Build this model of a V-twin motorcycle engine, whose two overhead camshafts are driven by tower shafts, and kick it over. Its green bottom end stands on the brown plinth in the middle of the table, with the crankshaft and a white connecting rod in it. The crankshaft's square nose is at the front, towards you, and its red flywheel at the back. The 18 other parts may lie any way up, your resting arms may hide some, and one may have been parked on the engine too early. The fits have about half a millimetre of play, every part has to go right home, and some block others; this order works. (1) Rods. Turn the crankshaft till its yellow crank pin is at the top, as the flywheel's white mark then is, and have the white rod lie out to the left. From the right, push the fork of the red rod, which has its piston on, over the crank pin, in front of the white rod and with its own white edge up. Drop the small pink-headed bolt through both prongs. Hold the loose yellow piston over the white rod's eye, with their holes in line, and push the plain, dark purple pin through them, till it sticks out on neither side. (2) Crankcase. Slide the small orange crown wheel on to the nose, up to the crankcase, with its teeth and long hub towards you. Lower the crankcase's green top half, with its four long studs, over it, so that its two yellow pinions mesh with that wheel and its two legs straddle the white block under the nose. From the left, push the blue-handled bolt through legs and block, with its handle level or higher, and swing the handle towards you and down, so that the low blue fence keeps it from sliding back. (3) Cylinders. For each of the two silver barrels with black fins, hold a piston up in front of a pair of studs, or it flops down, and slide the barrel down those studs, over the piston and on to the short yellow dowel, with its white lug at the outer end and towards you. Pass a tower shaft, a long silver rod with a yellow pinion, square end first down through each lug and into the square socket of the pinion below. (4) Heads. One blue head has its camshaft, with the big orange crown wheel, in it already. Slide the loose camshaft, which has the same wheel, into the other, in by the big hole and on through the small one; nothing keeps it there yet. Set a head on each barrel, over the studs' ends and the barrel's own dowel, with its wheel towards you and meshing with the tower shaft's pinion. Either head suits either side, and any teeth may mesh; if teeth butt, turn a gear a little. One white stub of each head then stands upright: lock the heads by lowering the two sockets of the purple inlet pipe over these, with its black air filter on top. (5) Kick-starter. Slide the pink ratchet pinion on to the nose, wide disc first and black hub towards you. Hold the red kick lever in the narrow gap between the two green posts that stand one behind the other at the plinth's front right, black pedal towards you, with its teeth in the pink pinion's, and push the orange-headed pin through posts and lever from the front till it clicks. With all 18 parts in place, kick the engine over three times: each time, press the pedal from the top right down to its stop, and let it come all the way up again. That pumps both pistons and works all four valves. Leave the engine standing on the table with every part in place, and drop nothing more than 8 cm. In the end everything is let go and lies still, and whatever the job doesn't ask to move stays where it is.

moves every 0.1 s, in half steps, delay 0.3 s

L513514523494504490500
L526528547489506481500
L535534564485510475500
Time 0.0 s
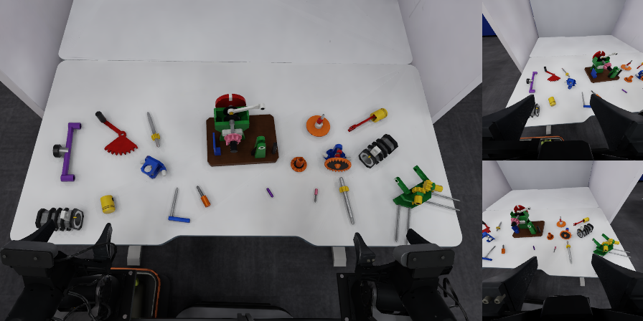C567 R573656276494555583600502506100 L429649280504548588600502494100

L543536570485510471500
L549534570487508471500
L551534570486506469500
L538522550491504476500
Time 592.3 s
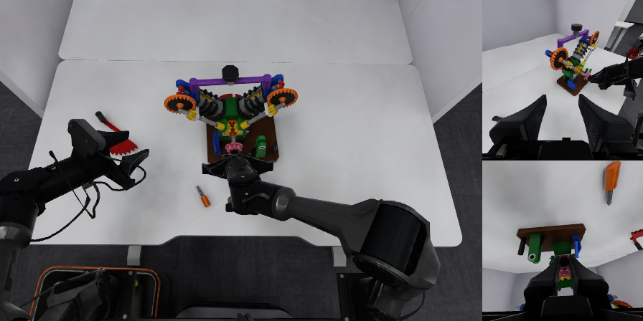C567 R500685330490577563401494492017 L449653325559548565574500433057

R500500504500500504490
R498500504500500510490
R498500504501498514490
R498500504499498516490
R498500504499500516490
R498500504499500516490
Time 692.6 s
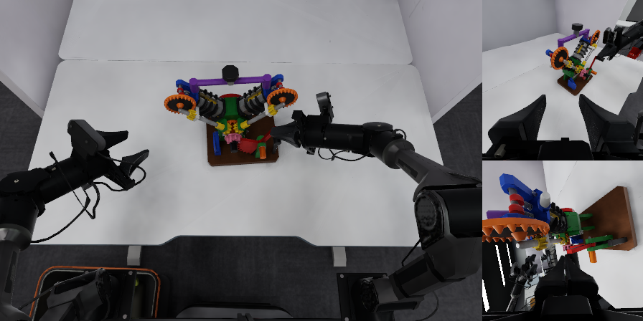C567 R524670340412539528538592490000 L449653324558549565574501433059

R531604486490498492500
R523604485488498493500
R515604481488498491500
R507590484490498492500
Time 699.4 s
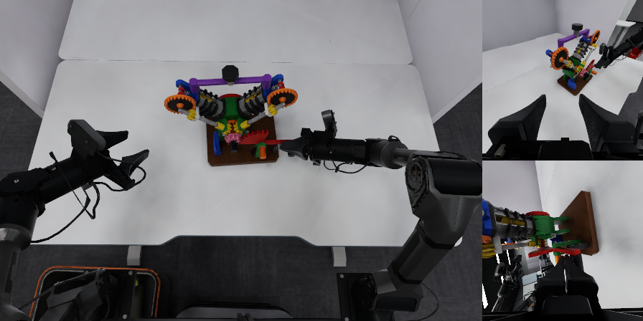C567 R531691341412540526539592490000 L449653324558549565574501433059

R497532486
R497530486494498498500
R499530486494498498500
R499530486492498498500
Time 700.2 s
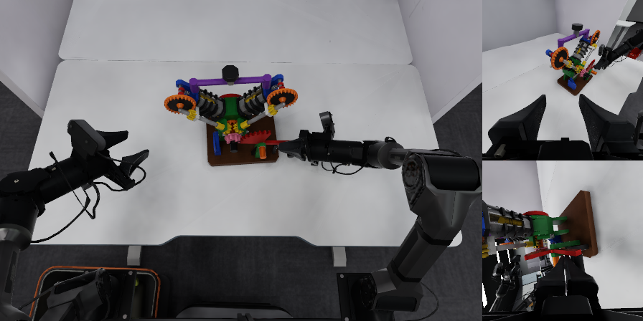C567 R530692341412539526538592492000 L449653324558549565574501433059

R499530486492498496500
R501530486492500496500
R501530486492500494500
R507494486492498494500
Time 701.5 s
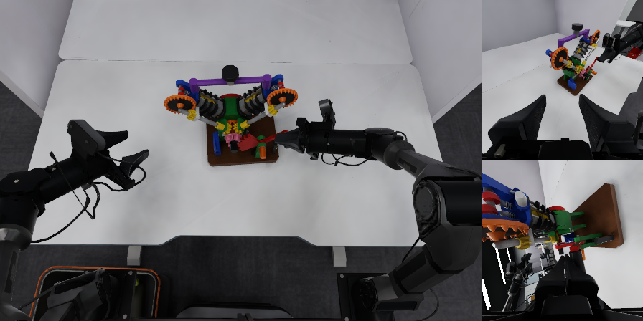C567 R524673338412541525539591488000 L449653324558549565574501433059

R482488501
R484488501
R484488501
R484486501
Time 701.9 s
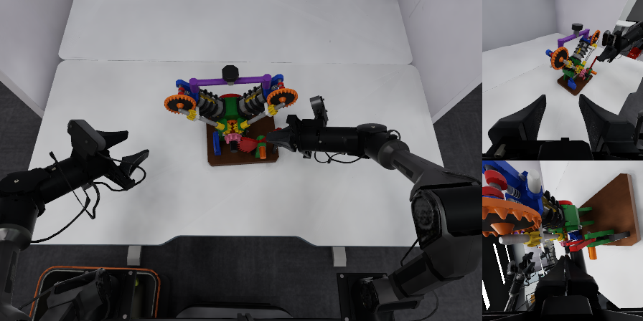C567 R520672338413542524540591488000 L449653324558549565574501433059

R488488503
R494490502
R498492504
R500494504
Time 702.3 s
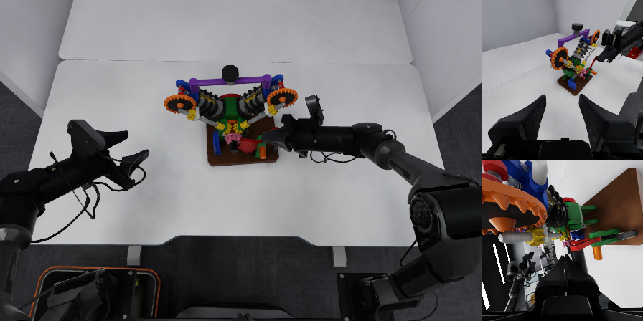C567 R517671337413542524541591488000 L449653324558549565574501433059

R500494502
R500492504
R500494502
R500494502
R500496500
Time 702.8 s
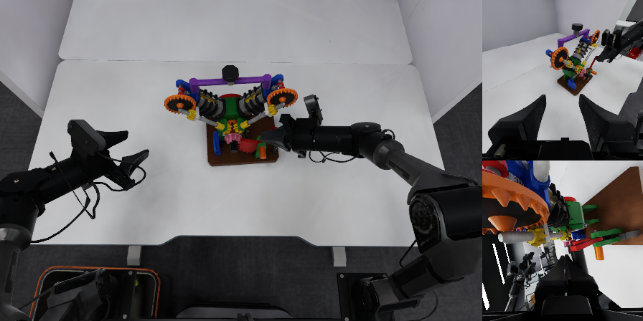C567 R517670337413542524541591488000 L449653324558549565574501433059

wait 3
R519486487500498502540
R535478478500500500540
R543476472498500500538
R541490468496498498518
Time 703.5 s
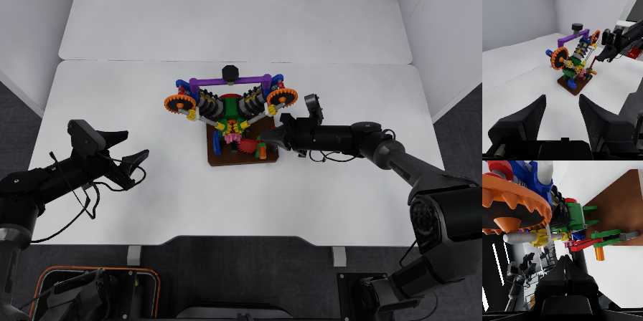C567 R517669338413542525540591489011 L449653324558549565574501433059

R531500472494496496506
R525504475494496496500
R521504475494498498500
R519502477
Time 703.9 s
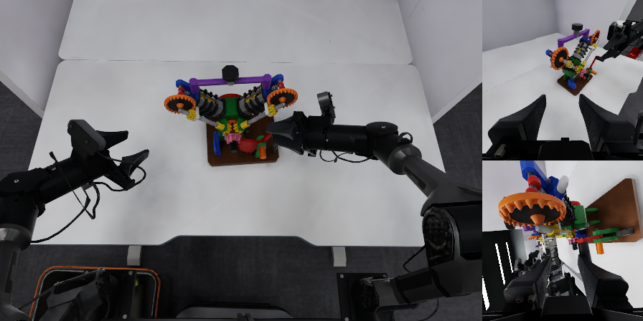C567 R523664335413541527539591490049 L449653324558549565574501433059

R517500479
R517500479
R515502479
R515502479
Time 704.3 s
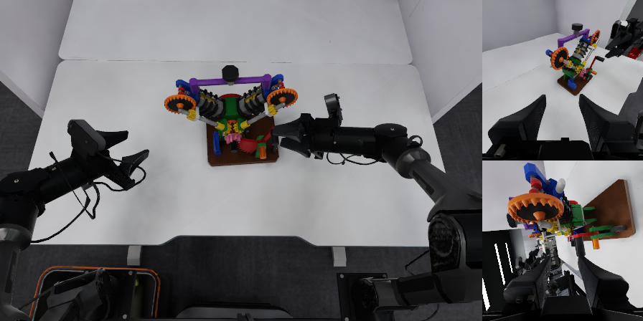C567 R526662334413541527540591489049 L449653324558549565574501433059

R511506481
R507508486
R503510488
R503510488
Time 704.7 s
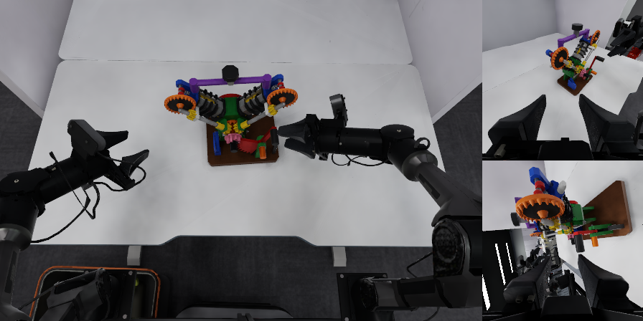C567 R528661332413541527540591489049 L449653324558549565574501433059

R503510488
R503510488
R502508490
R500504494
hold
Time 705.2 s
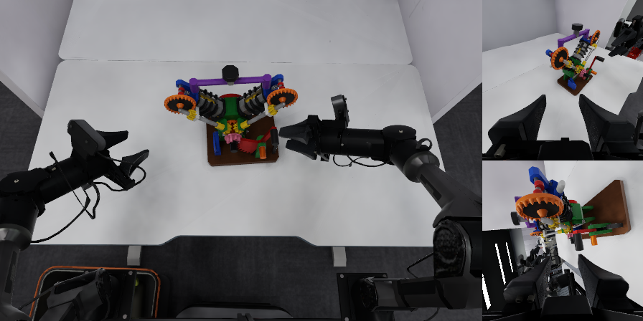C567 R528662331413541526540591489049 L449653324558549565574501433059

hold
hold
hold
hold
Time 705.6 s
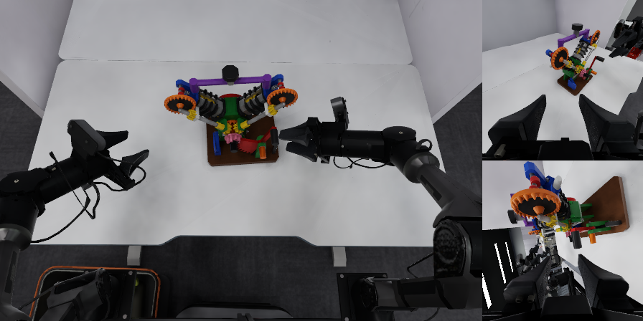C567 R528662331413542525540591488049 L449653324558549565574501433059

hold
hold
hold
hold
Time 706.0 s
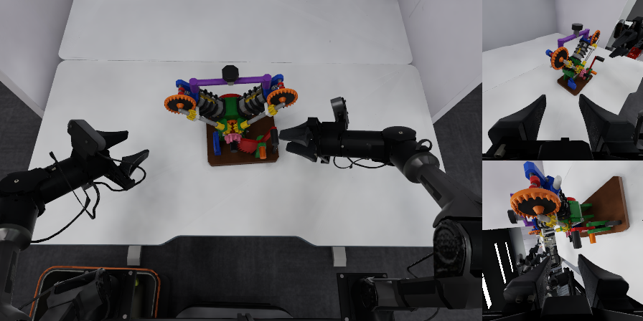C567 R528662331413542525540591488049 L449653324558549565574501433059

hold
hold
hold
hold
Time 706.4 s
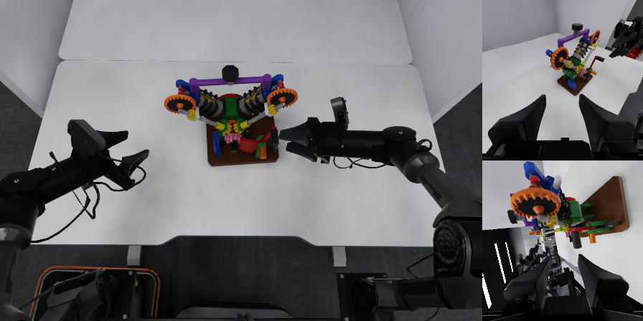C567 R528662331413542525540591488049 L449653324558549565574501433059

done
